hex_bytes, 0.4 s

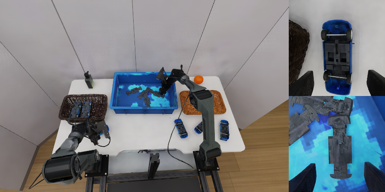R 125 941 674, -34 93 13, 43 3 90, 61. L -290 929 352, 2 95 30, 40 27 -88, 66. Camera 1018, 0 84 55, 100 0 0

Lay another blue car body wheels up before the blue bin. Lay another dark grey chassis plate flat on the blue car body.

7E480EA3080080080060C8307E69E08C37F5814525
